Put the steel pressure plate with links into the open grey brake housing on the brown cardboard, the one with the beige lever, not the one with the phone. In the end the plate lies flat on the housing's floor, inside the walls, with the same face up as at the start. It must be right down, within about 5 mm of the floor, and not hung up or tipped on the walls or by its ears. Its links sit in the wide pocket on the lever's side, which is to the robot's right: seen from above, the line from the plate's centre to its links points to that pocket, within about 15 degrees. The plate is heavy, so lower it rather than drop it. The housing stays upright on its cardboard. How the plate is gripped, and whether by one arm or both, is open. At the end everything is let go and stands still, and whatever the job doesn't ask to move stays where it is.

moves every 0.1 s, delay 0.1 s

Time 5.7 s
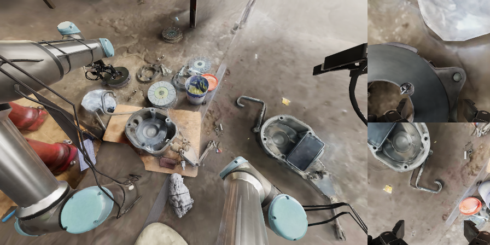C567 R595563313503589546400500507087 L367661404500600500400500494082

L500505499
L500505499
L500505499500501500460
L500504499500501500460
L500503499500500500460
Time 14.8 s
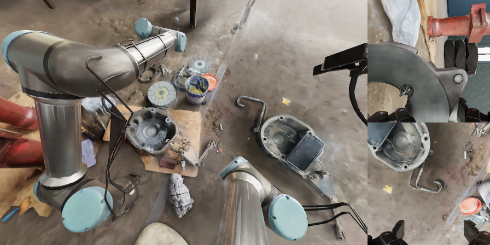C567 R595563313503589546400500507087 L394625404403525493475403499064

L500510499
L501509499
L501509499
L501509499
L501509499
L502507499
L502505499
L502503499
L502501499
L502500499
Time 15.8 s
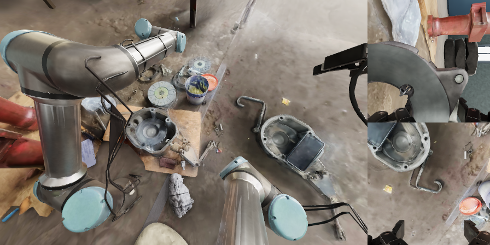C567 R595563313503589546400500507087 L394625404403525493475403499064

L502499500
L502498500
L502497500
L502496500
L502495500
L502494500
L502494500499500501490
L501493501
L501492502
L501492502
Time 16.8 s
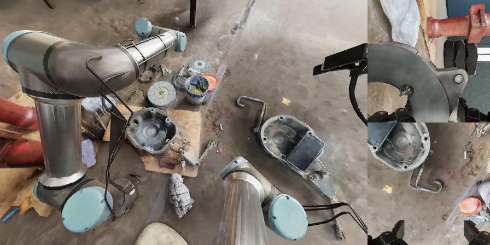C567 R595563313503589546400500507087 L394625404403524492476403500064

L501492502
L501492502
L501492502
L501492502
L501491502
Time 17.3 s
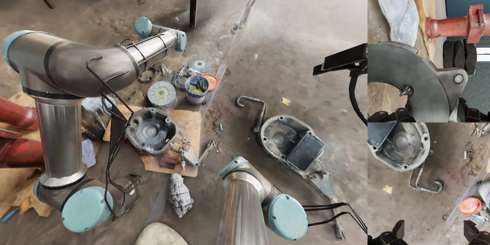C567 R595563313503589546400500507087 L395624404403524492476403500064

L501491502
L501490502
L501490502
L501489502
L501489502
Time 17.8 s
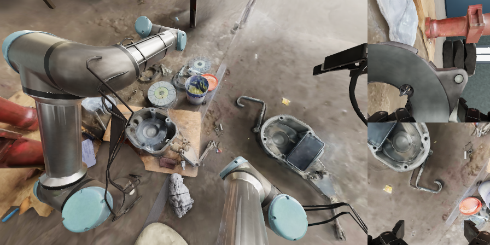C567 R595563313503589546400500507087 L395623404403524492476403501064

L501488502
L501485502
L501482502
L501483502
L501485502
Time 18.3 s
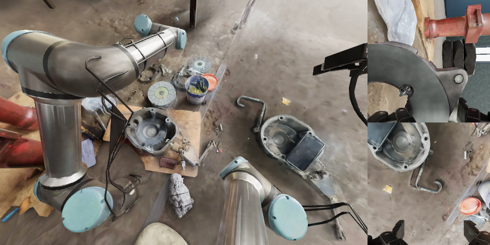C567 R595563313503589546400500507087 L395622404403524492476403501064

L501488502
L501490502
L501491502
L501491502
L501492501
L501492501
L501492501
L501492501
L501493501
L501493501
L501493501
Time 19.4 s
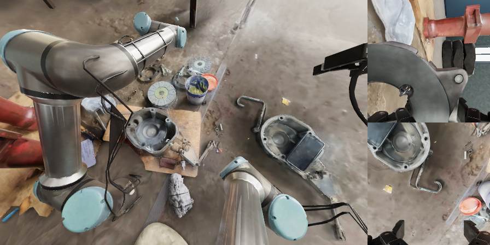C567 R595563313503589546400500507087 L395620404403524492476403501064

L501493501
L501493502
L501493502
L501493502
L501493501
L504489502501500500490
L513478502501499500490
L526461501501498501490
L540444498501497502490
L551429493501496504490
L556418487501496505490
L555414482501496506490
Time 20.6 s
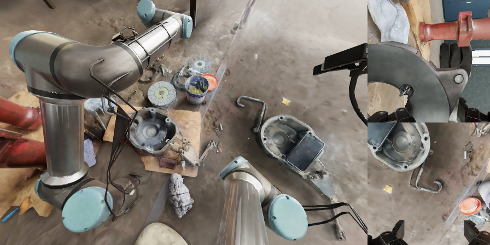C567 R595563313503589546400500507087 L404607403403522489478403499064

L548419480501497506490
L537434482501497505490
L525454487501498503490
L514471491
L508483495
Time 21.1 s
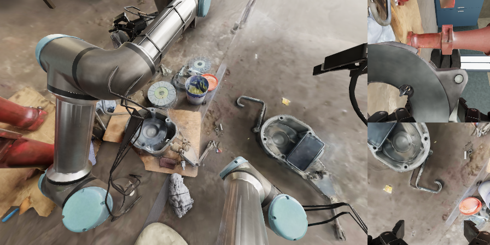C567 R595563313503589546400500507087 L416588398403518486482402498064

L504489497
L502492498
L501494499
L501495499
L501495500
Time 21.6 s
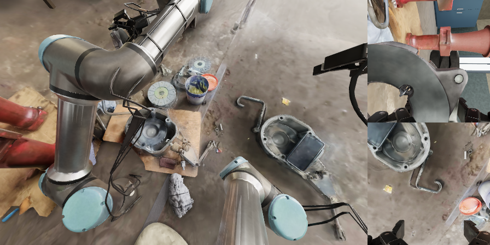C567 R595563313503589546400500507087 L417587398403518485482402497064

L501495500
L500495500
L500495500
L500495499
L500495499
L500495499
L500495499
L500495499
L500495497
L498496491500497500490
L495497480501493499490
L491497467502488498490
L487498452503482497490
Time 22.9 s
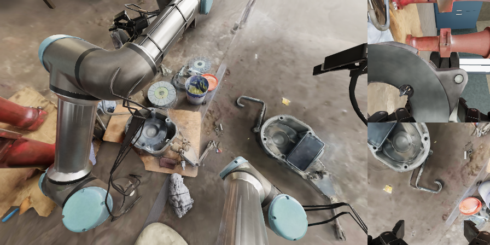C567 R595563313503589546400500507087 L417588395403518482482402497064

L485499438503476496490
L486501425504471496490
L489502413504466496490
L494503403504462496490
L501503395504458496490
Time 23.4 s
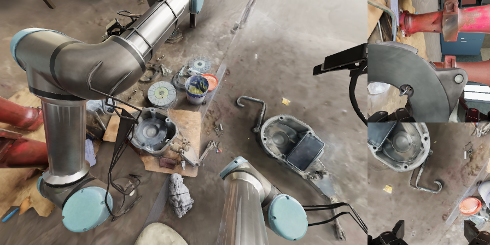C567 R595563313503589546400500507087 L413590375413523457480403488064

L509504390504454496490
L518504388504451496490
L528503388504448496490
L537503391503446497490
L546502396502445497490
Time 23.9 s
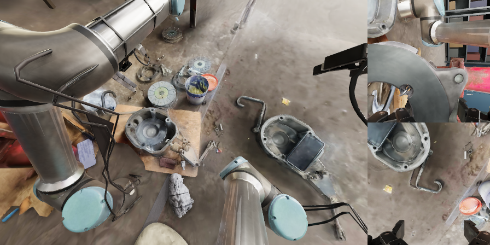C567 R595563313503589546400500507087 L417592342445529422485404475064

L553501403500444498490
L559500413499443498490
L563499424498443498490
L565497435497444498490
L565496447495445498490
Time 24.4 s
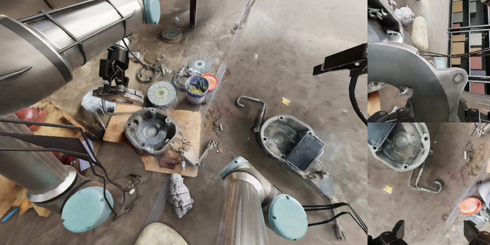C567 R595563313503589546400500507087 L433594315498530405499405470064

L563495458494447498490
L559494469494449497490
L554494479493452497490
L547493487493455497490
L541493493493459496490
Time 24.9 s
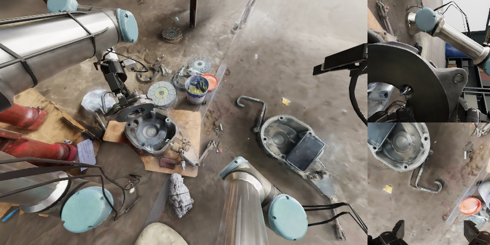C567 R595563313503589546400500507087 L451594303548524416511403478064

L534493498493463496490
L528493501494468496490
L521494503495473497490
L516494504496478498490
L511495504497484498490
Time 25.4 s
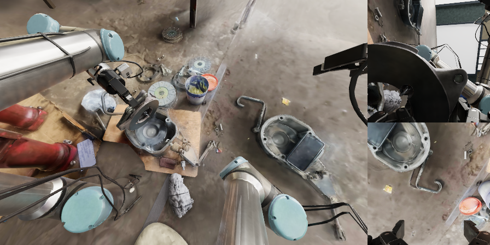C567 R595563313503589546400500507087 L460593303575518436513402488064

L507496503498490499490
L504496502499494499490
L502497501499497500490
L501497501
L501497501
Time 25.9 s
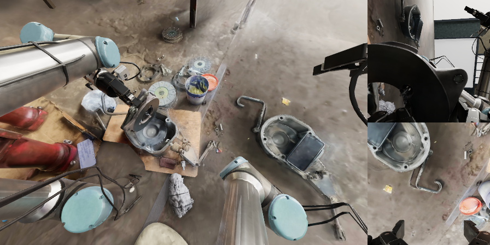C567 R595563313503589546400500507087 L462592304580516442513401491064

L500497501
L500496501
L500496500
L501496500
L501496500
L501497500
L501497500
L501497501
L501497501
L504502501500496505490
L507507502499492511490
L509509502499491513490
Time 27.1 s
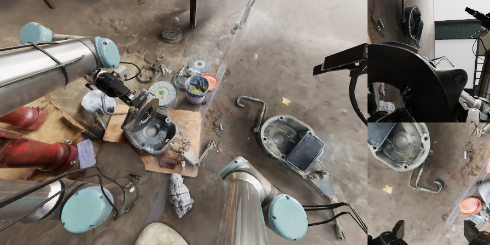C567 R595563313503589546400500507087 L462593304580518443515402491064

L511513502499488517490
L512514502499487519490
L512513502499488517490
L513514503499487519490
L513514503499486519490
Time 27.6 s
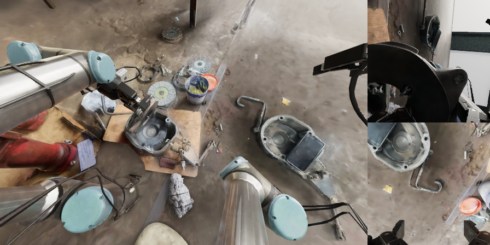C567 R595563313503589546400500507087 L465598304582533452534406495064

L512513503499487518490
L509514501500490514490
L506515500501493509490
L504517499501496506490
L502519498501498504490
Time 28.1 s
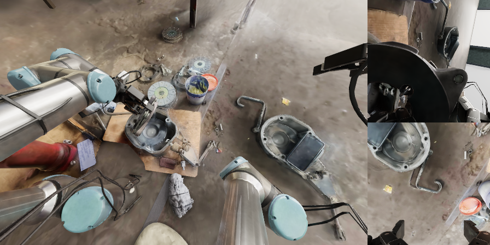C567 R595563313503589546400500507087 L467604304580545461549413499064

L502520498501500503490
L501521498501500503490
L501522498
L501519498501500502490
L501519498501500503490
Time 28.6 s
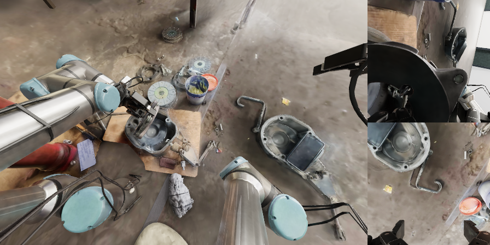C567 R595563313503589546400500507087 L467611303578549461552415498064

L502519498501500503490
L502516498501500503490
L502514499
L502512499501500502490
L502509499
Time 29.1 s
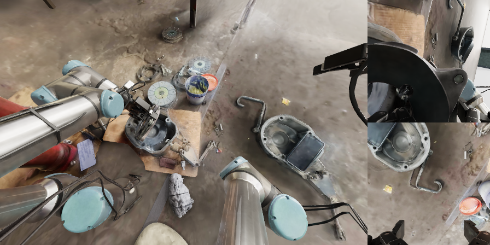C567 R595563313503589546400500507087 L467617302577552462555416497064

L502507500
L502505500
L502504500501500501490
L503503500
L504503500501501502490
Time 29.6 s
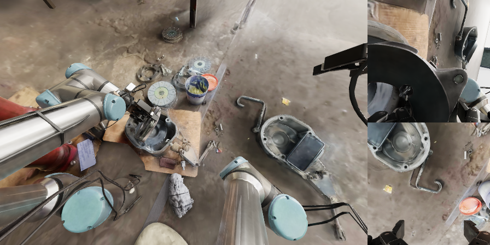C567 R595563313503589546400500507087 L467620302576553462556417496064

L506504499502501504490
L508506498502501506490
L509509497503502509490
L509511496504502512490
L507509497503502510490
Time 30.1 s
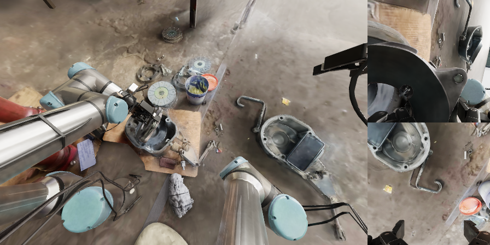C567 R595563313503589546400500507087 L469621301572558462560421494064

L506510497504502511490
L505511498504501511490
L504510498503501510490
L503511498503501511490
L502511498503501511490
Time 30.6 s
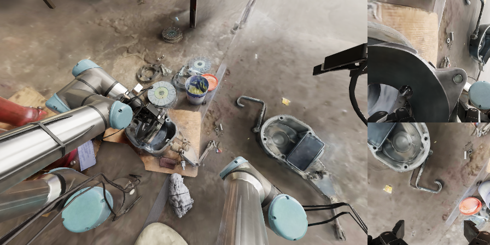C567 R595563313503589546400500507087 L471624300565566464568427489064

L501512498503501510490
L500510498502501509490
L500510498502501508490
L499510498502501508490
L499510497502501508490
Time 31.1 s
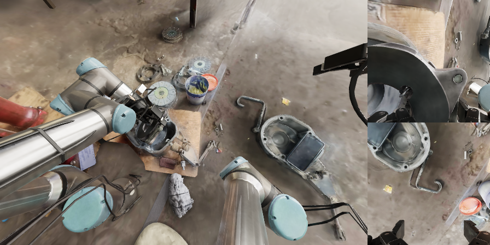C567 R595563313503589546400500507087 L472626300559573465573434486064

L498510497502501508490
L498509498501501507490
L498508498501501506490
L498507498501500505490
L498507498501500505490
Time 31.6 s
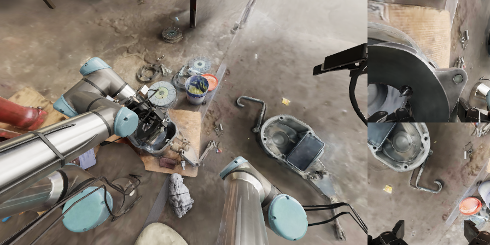C567 R595563313503589546400500507087 L473628300554577466577438484064

L498506498501500505490
L498506498501500505490
L498506499501500505490
L499506499501500505490
L499506499501500505490
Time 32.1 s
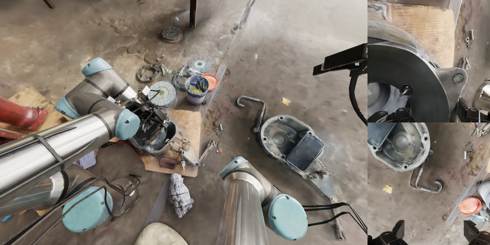C567 R595563313503589546400500507087 L473630299551579467579442483064

L498506499501500505490
L498506499501501505490
L498506498500501505490
L499505498500501504490
L498504499500500503490
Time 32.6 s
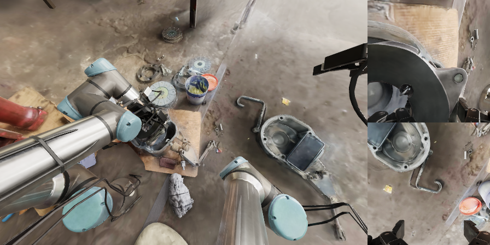C567 R595563313503589546400500507087 L473631299548582468582445481064

L498503499
L498503500
L498502499
L499502499
L499502499
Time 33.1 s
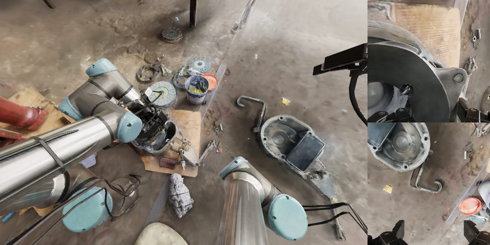C567 R595563313503589546400500507087 L473631299547583468582446481064

L499501499
L498501499
L498501499
L498501499
L498501499
L498501499
L498501499
L498502499
L498502499500500502490
L498504499500500503490
L498505499500500504490
L497507499501500506490
L496508499501501507490
L495509499502501509490
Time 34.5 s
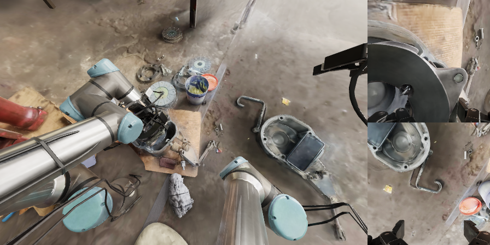C567 R595563313503589546400500507087 L472633299544584469584449480064

L494511500502501510490
L493512500503501511490
L493514499503501512490
L495514499503501512490
L496515498504501513490
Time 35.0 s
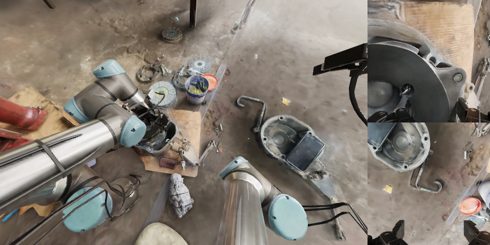C567 R595563313503589546400500507087 L471636299534589471588459478064

L497515498504502513490
L497515497504502513490
L498512498503501510490
L498511498503501509490
L499511498503501509490
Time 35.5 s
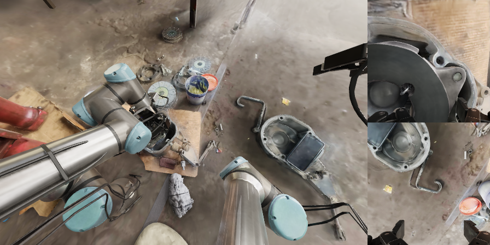C567 R595563313503589546400500507087 L470640298523594474592471475064

L499510498502501508490
L499510498502501508490
L499510498502501508490
L499510498502501507490
L499509498502501507490
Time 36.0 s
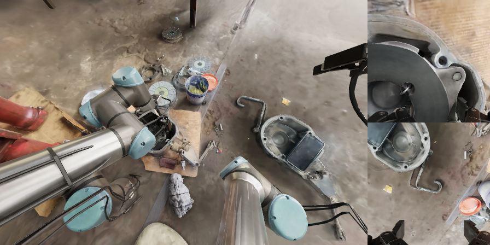C567 R595563313503589546400500507087 L470643298515596477594478473064

L499508498502500506490
L499507498502500506490
L499506499501500505490
L499506499501500505490
L499505499501500504490
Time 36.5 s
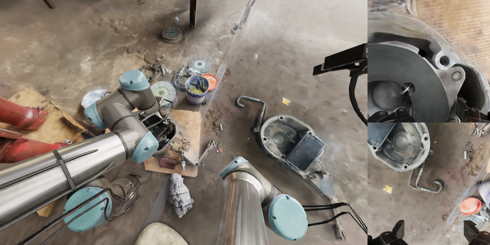C567 R595563313503589546400500507087 L470646297510597479595484472064

L499505499501500504490
L499505499501500504490
L499505498501500504490
L499505498501500504490
L499504498501500504490
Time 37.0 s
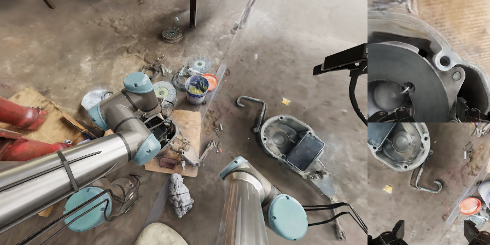C567 R595563313503589546400500507087 L470647297506598480595488471064

L499504498500500503490
L499504499500500503490
L499504499500500503490
L499504499500501504490
L499504499501500503490
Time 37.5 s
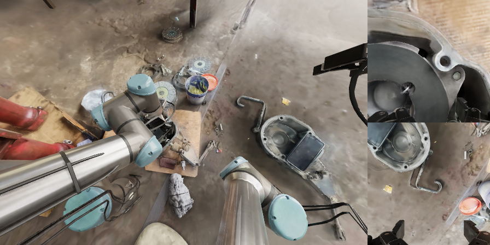C567 R595563313503589546400500507087 L470648297504598481595491471064

L499503499
hold
hold
hold
hold
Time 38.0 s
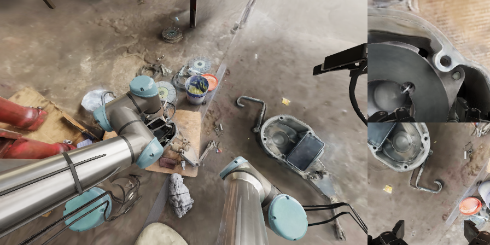C567 R595563313503589546400500507087 L469649297502598481595493470064

hold
L500500499499500501514
L500499499499500501508
L500499499499500501508
L500499500499500501508
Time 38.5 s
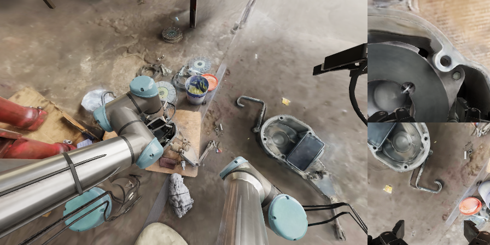C567 R595563313503589546400500507087 L469649297501598481595493470067

L500499500500500500505
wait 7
L501496501
L501492502
L502487503
L503482504
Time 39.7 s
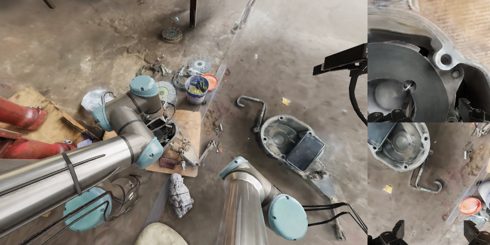C567 R595563313503589546400500507087 L469648297501598481595493470072

L503478504
L503476504
L503475504
L503475504
L503475504
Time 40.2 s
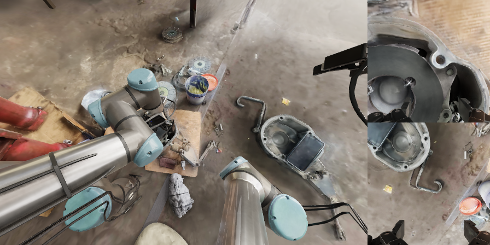C567 R595563313503589546400500507087 L470642297501598481595493470072

L503475504
L503475504500500500516
L503474504500500500516
L503474504500500500516
L503474504500500500516
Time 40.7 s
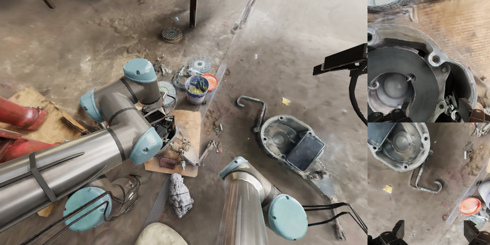C567 R595563313503589546400500507087 L471634298501598481595493470086

L503474504
L503474504
L503474504
L503478504
L502484503
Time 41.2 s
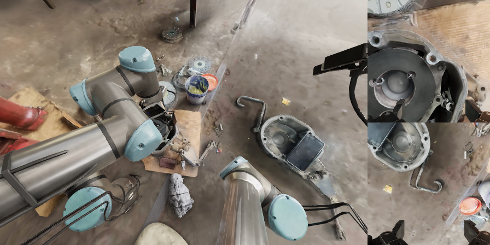C567 R595563313503589546400500507087 L471627299501598481595493470088

L502490502
L501495502
L501497501
L501498501
hold
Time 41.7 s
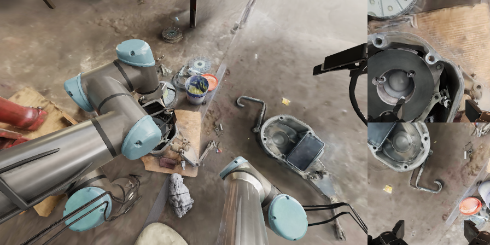C567 R595563313503589546400500507087 L472625300501598481595493470088

hold
hold
hold
hold
hold
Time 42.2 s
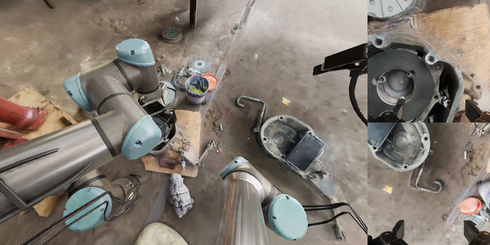C567 R595563313503589546400500507087 L472624300501598481595493470088

hold
hold
hold
hold
hold
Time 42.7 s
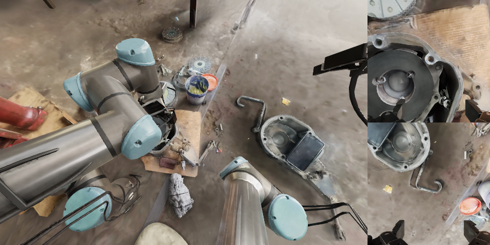C567 R595563313503589546400500507087 L472624300501598481595493470088

done
